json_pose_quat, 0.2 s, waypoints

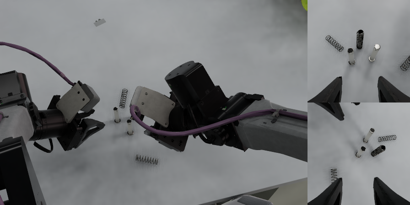R 377 16 121, 46 47 -75, 83 -53 18, 35. L 437 135 90, 26 -76 -60, -94 -35 4, 40. Camera 10 106 815, 51 -13 -85, -24 -97 0
{"right": {"position": [0.377, 0.016, 0.121], "rotation": [0.090, -0.806, -0.476, -0.341], "gripper": 0.035}, "left": {"position": [0.437, 0.135, 0.090], "rotation": [0.270, 0.740, -0.503, 0.356], "gripper": 0.040}}

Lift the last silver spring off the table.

{"right": {"position": [0.351, 0.019, 0.090], "rotation": [0.072, -0.824, -0.510, -0.236], "gripper": 0.036}, "left": {"position": [0.418, 0.144, 0.120], "rotation": [0.309, 0.685, -0.539, 0.380]}}
